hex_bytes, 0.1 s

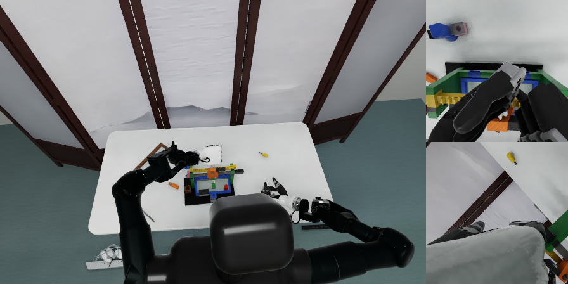R 244 1025 501, -8 16 98, -69 70 -17, 36, tips -18 136 187, -13 184 188, -25 143 149, -46 148 144, -68 151 138. L -16 1027 608, -8 98 18, 99 6 11, 15, tips 45 121 189, 45 178 194, 49 130 149, 69 134 140, 89 138 129. Camera 1182, -1 82 57, 100 1 0

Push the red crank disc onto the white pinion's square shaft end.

8008008008008008009518008008008008008008008008008008008008008008007FB800800800800800FFF800800800800800800800800800800800800800800800
